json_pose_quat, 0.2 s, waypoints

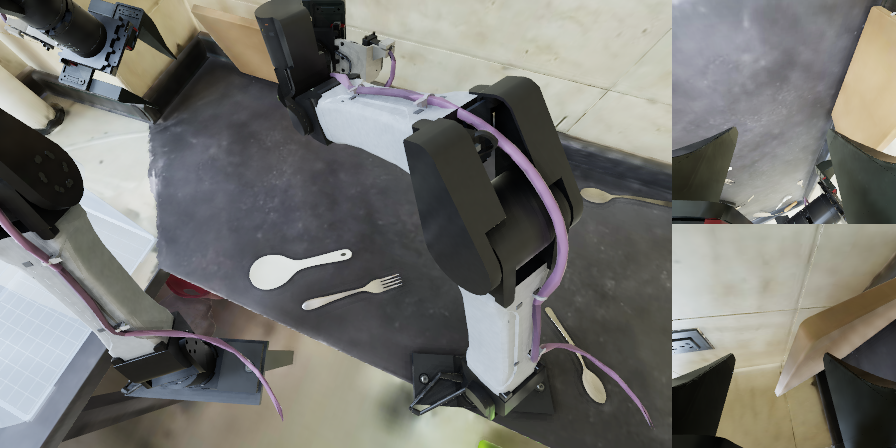R 544 80 203, 98 -10 -19, -19 -4 -98, 87. L 441 323 189, 35 -8 -93, 89 -30 35, 87. Camera 35 -19 548, 39 6 -92, 6 -100 -4
{"right": {"position": [0.544, 0.080, 0.203], "rotation": [0.415, -0.533, 0.557, -0.483], "gripper": 0.087}, "left": {"position": [0.441, 0.323, 0.189], "rotation": [0.136, 0.796, 0.577, 0.120], "gripper": 0.087}}

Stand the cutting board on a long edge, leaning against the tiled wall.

{"right": {"position": [0.586, 0.066, 0.207], "rotation": [0.419, -0.507, 0.558, -0.506]}, "left": {"position": [0.438, 0.321, 0.193], "rotation": [0.144, 0.802, 0.567, 0.122]}}
